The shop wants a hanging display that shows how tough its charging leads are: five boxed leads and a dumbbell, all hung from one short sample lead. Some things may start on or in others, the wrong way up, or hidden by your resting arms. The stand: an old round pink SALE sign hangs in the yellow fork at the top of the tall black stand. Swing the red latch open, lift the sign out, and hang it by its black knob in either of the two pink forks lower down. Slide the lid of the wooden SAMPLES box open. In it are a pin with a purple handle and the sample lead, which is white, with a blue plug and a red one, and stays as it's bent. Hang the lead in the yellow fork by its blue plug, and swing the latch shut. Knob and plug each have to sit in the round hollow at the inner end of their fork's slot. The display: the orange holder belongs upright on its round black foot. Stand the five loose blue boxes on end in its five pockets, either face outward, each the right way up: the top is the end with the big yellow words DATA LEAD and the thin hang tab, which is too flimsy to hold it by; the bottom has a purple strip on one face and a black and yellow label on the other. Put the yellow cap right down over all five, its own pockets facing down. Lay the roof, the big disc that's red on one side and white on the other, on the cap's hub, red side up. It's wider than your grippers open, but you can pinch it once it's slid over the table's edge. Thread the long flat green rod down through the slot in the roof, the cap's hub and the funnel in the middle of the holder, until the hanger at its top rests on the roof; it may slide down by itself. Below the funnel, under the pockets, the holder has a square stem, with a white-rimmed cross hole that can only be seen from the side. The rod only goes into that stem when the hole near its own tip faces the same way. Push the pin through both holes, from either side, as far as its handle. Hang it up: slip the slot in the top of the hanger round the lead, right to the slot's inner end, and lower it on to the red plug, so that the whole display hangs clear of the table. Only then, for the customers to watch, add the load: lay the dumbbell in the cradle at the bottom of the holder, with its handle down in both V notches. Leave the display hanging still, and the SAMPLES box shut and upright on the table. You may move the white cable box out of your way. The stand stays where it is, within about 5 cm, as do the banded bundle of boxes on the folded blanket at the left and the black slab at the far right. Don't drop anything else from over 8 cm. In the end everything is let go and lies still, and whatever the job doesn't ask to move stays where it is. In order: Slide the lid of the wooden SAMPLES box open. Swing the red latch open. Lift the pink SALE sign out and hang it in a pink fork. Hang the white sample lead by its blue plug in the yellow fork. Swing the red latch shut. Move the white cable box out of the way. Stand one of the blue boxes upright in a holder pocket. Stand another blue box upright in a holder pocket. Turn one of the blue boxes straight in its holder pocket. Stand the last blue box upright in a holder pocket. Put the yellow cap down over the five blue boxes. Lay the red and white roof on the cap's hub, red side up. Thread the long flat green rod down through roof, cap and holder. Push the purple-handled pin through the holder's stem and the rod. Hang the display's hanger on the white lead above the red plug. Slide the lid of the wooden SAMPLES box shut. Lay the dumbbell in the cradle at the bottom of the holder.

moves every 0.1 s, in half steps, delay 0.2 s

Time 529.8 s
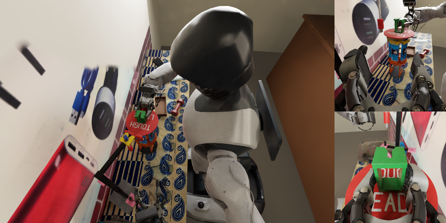C556 R464678357481503402402500519048e541666463 L477671280472485595596500528068e559638205

R500500500500500500460
R500498500
R500496500
R502490498
R502486498
R503476494
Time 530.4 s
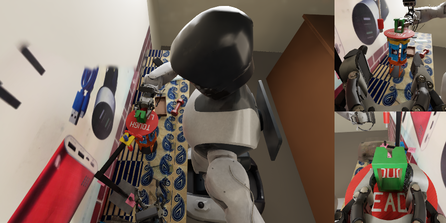C556 R464678357481503402402501519048e541666463 L477671280472485595596500528068e559638205

R501468490
R500458480
R499456472
R500456462
R500460456
